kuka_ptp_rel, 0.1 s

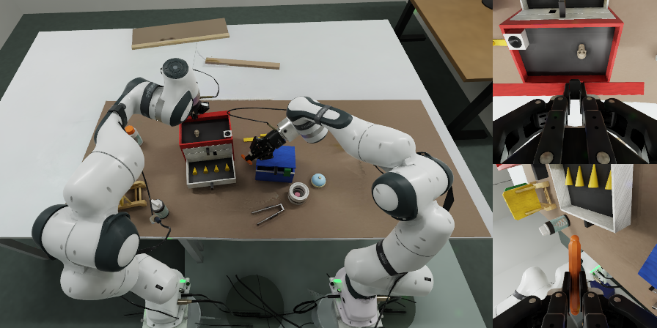R joints -15 18 40 -112 57 111 -10, 444 42 187, -40 79 -47, -13 -55 -83, 12. L joints -29 -11 9 -114 12 121 151, 566 255 319, 34 4 -94, -12 99 0, 13. Camera -143 49 1130, 51 0 -86, 0 -100 -1

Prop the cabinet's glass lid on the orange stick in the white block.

R: PTP_REL {A1 0.32, A2 0.42, A3 -0.32, A4 0.26, A5 2.45, A6 0.95, A7 4.54}
R: GRIP(0.0)
L: GRIP(0.4)
